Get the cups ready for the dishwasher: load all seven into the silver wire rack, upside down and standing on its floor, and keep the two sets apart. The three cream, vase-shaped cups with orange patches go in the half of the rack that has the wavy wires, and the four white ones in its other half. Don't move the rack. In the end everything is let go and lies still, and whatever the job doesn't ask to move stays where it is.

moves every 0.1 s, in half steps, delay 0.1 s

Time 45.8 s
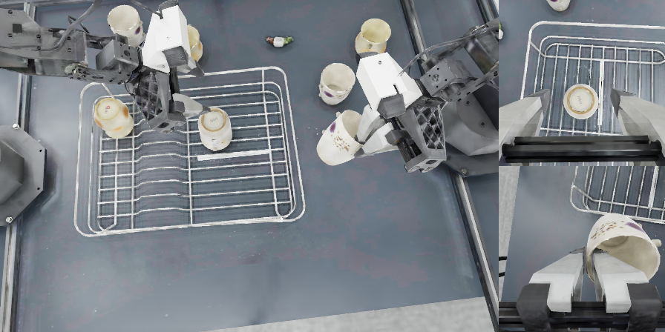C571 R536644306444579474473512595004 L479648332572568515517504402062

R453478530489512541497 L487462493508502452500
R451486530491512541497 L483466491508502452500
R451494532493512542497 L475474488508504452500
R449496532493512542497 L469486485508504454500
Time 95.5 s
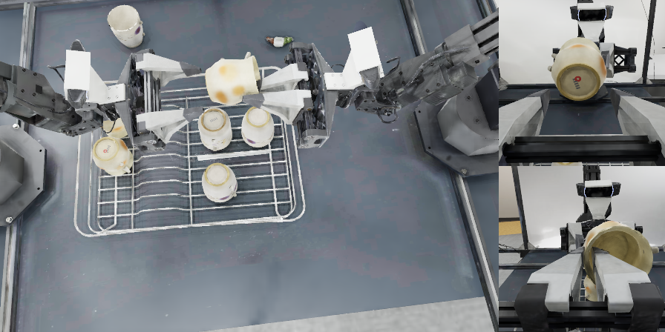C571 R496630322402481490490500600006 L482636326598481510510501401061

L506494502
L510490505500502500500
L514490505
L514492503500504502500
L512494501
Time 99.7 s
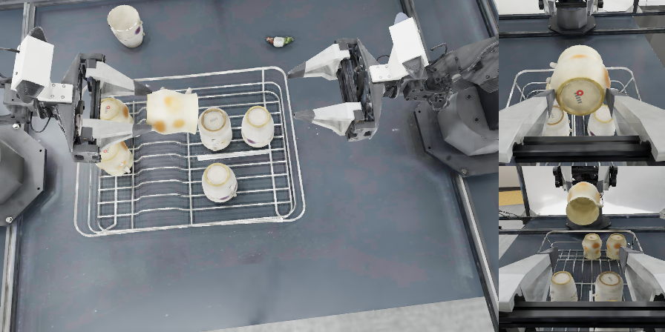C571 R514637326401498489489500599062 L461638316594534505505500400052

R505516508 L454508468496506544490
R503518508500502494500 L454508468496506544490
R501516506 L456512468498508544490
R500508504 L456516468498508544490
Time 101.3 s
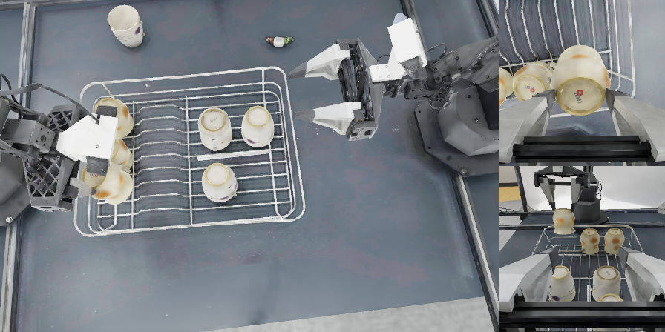C571 R514639327401500490490501599062 L435662300517599498494499400052

L490550495506498529490
L494530498502500518490
L494524500501500512490
L496522500501500508490
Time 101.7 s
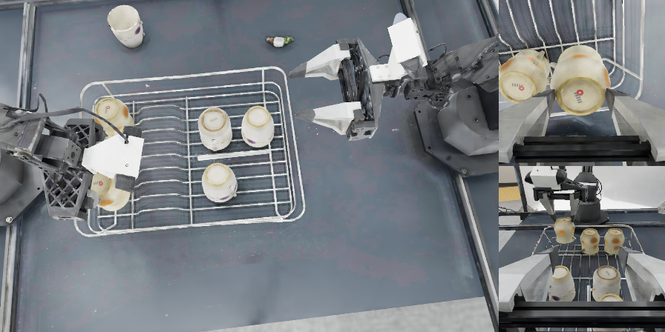C571 R514639327401500490490501599062 L434668299505600500494500400052

L496524502501500508490
L496524502501500508490
L492524503501500508490
L490524503503500508490
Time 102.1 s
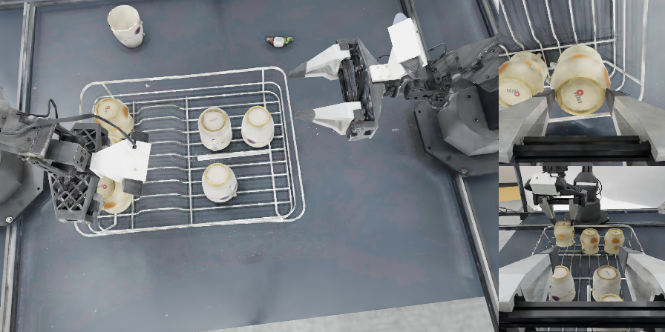C571 R514639327401500490490501599062 L435671299503600500495500400052

L488524503503500508490
L488524503503500508490
L486518503501500506490
L488514503501500506490
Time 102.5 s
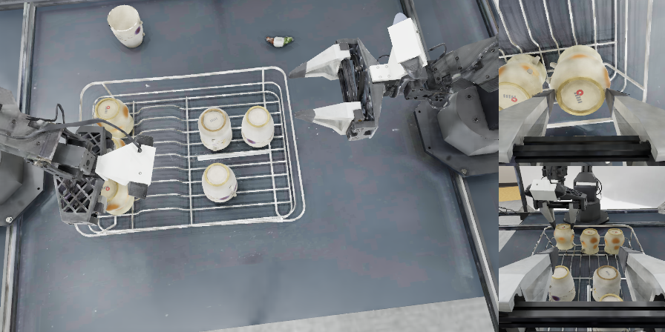C571 R514639327401500490490501599062 L435674299502600500495500400052

L488510503501500506490
L488508503501500506490
L488508503
L488508503
L490506503
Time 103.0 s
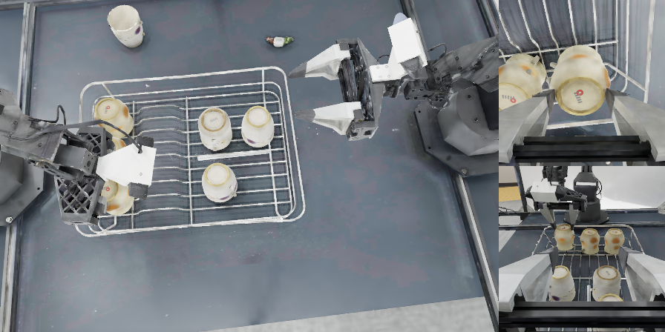C571 R514639327401500490490501599062 L434674299501600500495500400052

L492504503
L494502501
hold
hold
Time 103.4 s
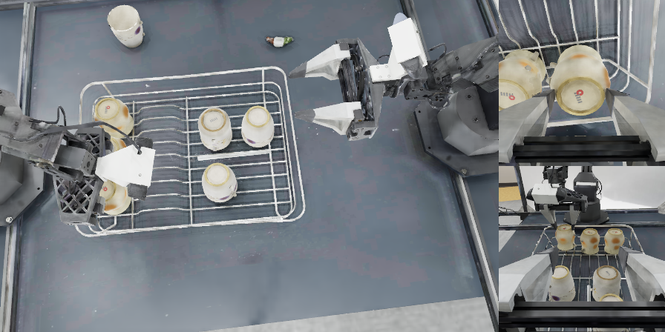C571 R514639327401500490490501599062 L433675299499600501495501400052

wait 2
L498510502
L498520504502500496490
L498524504
L500522502
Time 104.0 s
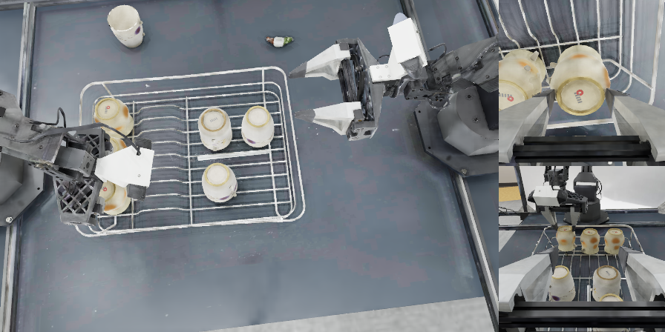C571 R514639327401500490490501599062 L433677300500600501495501400052

L500518500
L500514500
L500508500
L500506500
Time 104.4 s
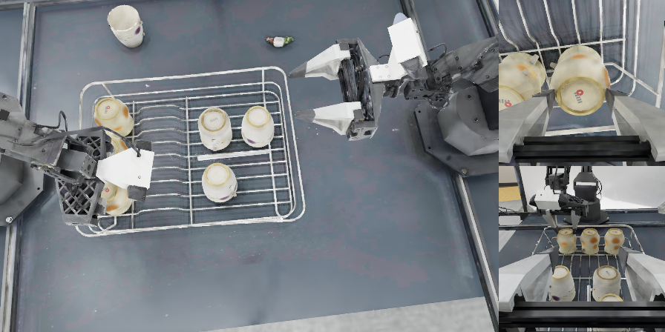C571 R514639327401500490490501599062 L433679300501600501495501400052

L498506500
L498506500
L498506500500498500514
L498506500500498500511
L500506500500500500510
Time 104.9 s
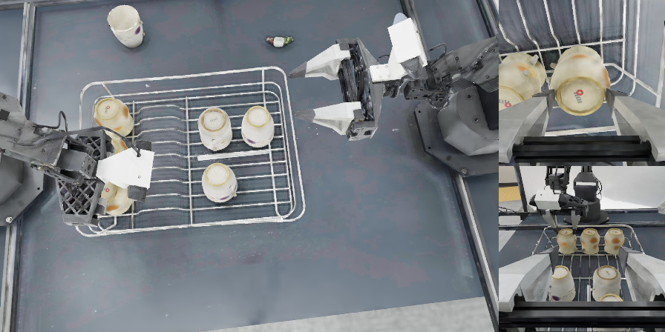C571 R514639327401500490490501599062 L433679300501600501495501400060

hold
hold
hold
hold
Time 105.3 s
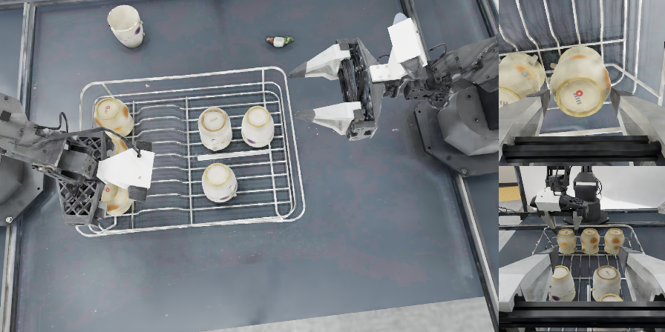C571 R514639327401500490490501599062 L433680300501600501495501400061

L500480502
L500462502
L503432508500498498500
L509412513
L511398535500492496465
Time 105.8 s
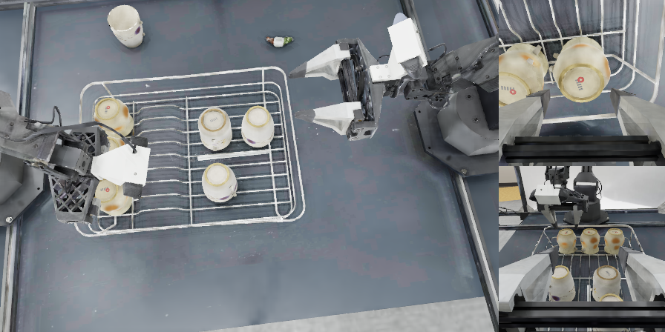C571 R514639327401500490490501599062 L431672301499600502495502400061

L511392555500486496465
L509398581500478496477
L510408595500474498494
L508432595500472498500
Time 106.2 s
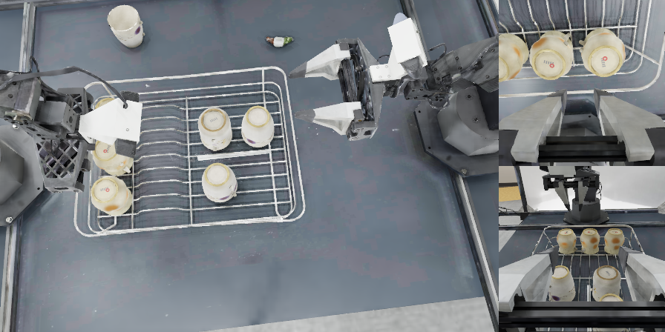C571 R514639327401500490490501599062 L432656312498600502506502400027

L508450591500474496500
L509460583500478496500
L509468585500478496500
L507476585500480498500
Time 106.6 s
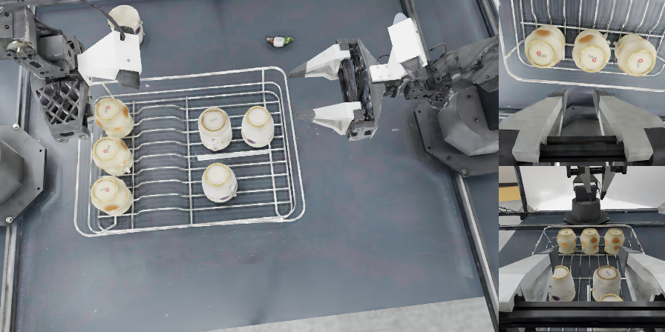C571 R514639327401500490490501599062 L433650327498600502520502402027

L507480587500480498500
L509484587500482498500
L509488589500484498500
L507490589500486498500
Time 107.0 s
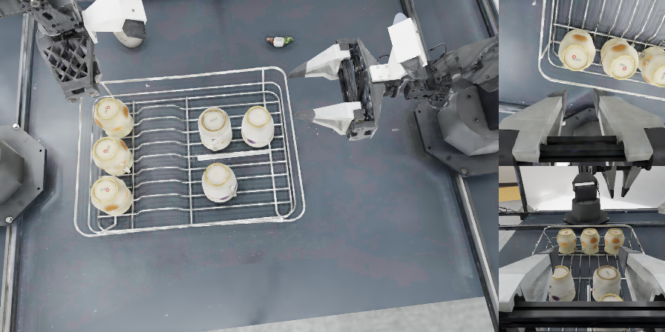C571 R514639327401500490490501599062 L433649342497600501530502405027

L507492589500488496500
L507494589500488496500
L507498589500490496500
L509502589502490496500
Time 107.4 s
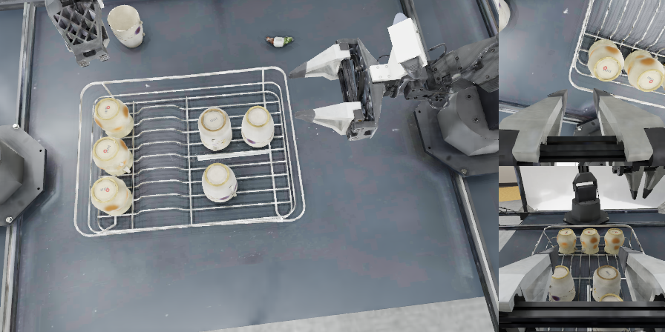C571 R514639327401500490490501599062 L433650356497600500536501407027

L509506589502492496500
L507508587502494496500
L505516585502496496500
L505526583502496494500
